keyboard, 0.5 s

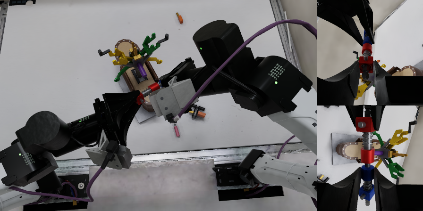R 7 511 236, -79 60 11, -37 -61 70, 21. L -56 502 190, 92 4 39, 16 87 -46, 24. Camera 804, -1 94 33, 100 1 0

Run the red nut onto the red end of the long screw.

R> x21 L> r2 w1 k28 q5 l19 x24
